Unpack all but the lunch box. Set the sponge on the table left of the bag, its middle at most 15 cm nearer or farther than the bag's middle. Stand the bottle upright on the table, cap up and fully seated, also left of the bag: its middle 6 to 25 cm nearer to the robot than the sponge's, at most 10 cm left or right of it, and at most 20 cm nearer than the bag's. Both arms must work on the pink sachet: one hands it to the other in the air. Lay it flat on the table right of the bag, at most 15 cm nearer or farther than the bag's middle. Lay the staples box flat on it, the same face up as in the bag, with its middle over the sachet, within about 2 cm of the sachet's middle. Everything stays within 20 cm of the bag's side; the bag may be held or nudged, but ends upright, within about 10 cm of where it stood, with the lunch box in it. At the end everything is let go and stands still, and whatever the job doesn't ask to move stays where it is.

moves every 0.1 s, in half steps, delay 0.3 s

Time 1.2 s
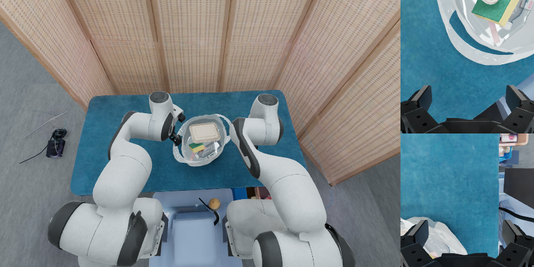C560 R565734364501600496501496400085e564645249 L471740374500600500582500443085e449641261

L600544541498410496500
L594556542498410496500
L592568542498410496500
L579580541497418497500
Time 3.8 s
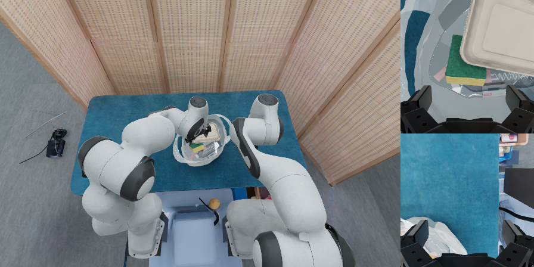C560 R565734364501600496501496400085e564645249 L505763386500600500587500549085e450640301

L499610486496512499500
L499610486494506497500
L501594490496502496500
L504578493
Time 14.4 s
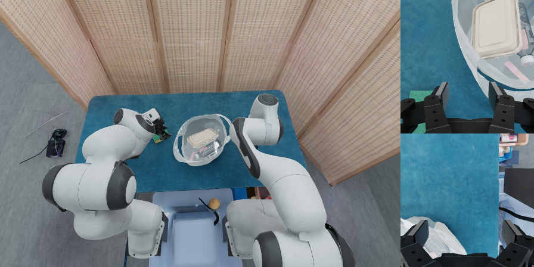C560 R565734364501600496501496400085e564645249 L466758394546585525551498414046e439637285

L622542421484490536500
L582586447489492525500
L548616473494494516500
L518612498496496507500
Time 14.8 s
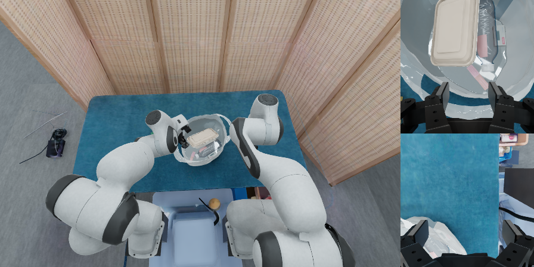C560 R565734364501600496501496400085e564645249 L490757378529594517553498415046e443638274

L506600508495496506500
L508566512
L512536514
L515516516
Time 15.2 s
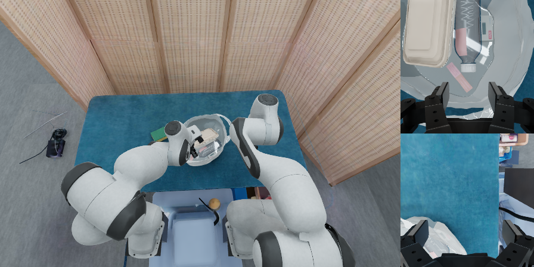C560 R565734364501600496501496400085e564645249 L497769371521597515555501417046e448638280

L517504518
L517502518
L516504515
L513506512
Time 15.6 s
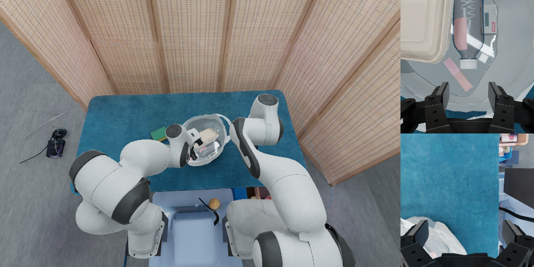C560 R565734364501600496501496400085e564645249 L497775371520597513556500417046e449638287

L509506508
L504506504
L501504501
hold
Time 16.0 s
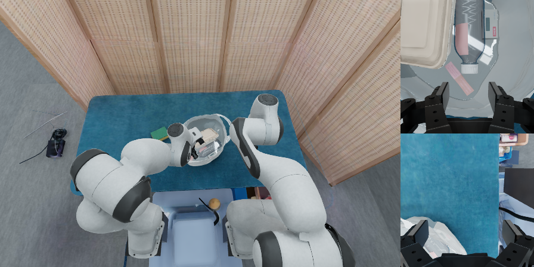C560 R565734364501600496501496400085e564645249 L498775372520597514556500417046e450638289

hold
hold
hold
hold
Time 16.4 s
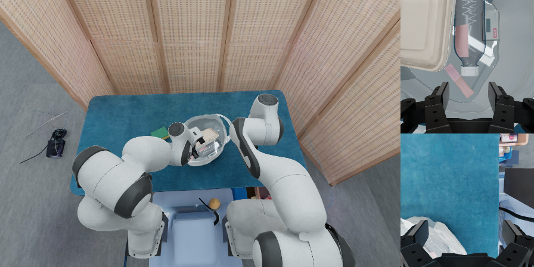C560 R565734364501600496501496400085e564645249 L499776373520597513556500417046e450638291

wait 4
L500512500
L503526500
L510562504
L517598508
L523614510
L526618510
L528602514494498497500
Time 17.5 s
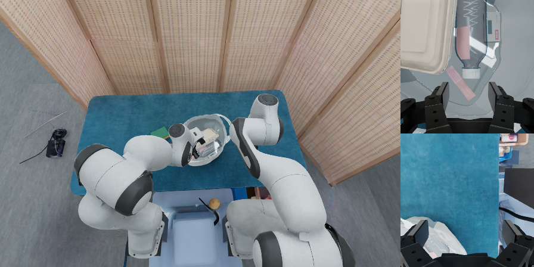C560 R565734364501600496501496400085e564645249 L499778374520597515556502417046e451639294

L525586517
L519562517
L515542513
L509528511
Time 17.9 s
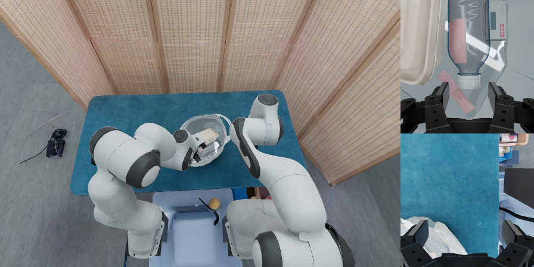C560 R565734364501600496501496400085e564645249 L502791374519597515556501417046e453643310

L506520508
L505514507
L503514505
L500512506
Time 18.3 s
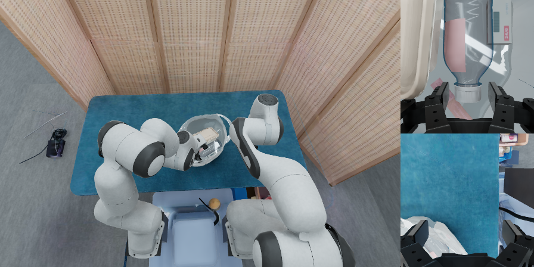C560 R565734364501600496501496400085e564645249 L504796375520597514557500418046e455647318

L500514506
L500512503500500500460
L500510503500500500460
L501506501500500500460
